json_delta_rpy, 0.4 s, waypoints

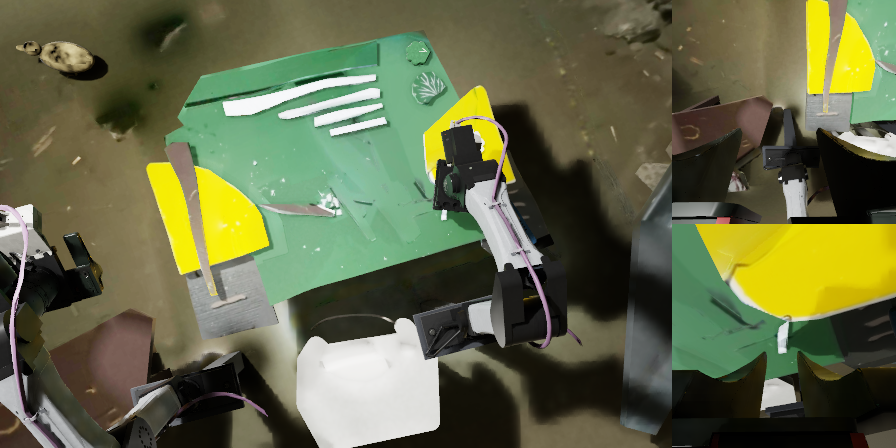R 252 -322 40, 9 -4 -99, -35 -94 1, 34. L 272 358 318, 48 0 -88, 1 -100 0, 86. Camera 163 -63 1210, 9 -2 -100, -25 -97 -1

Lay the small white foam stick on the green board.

{"right": {"position": {"x": -1.9, "y": -0.3, "z": -16.5}, "rotation": {"roll": 0.1, "pitch": 1.2, "yaw": -0.7}, "grip": 0.40}, "left": {"rotation": {"roll": 0.0, "pitch": 0.1, "yaw": 0.0}, "grip": 1.00}}
